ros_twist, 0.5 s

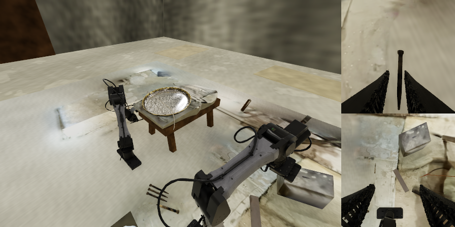R 272 -360 322, 49 -2 -87, -1 -100 2, 94. L 254 623 16, 60 -13 -79, -19 -98 1, 34. Camera -287 -409 847, 55 62 -56, 74 -67 0

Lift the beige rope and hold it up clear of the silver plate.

right_twist: {linear: {x: 0.000, y: 0.000, z: 0.000}, angular: {x: 0.00, y: 0.00, z: 0.00}}
right_gripper: {position: 0.094}
left_twist: {linear: {x: -0.004, y: -0.017, z: 0.144}, angular: {x: 0.03, y: -0.12, z: 0.03}}
left_gripper: {position: 0.034}
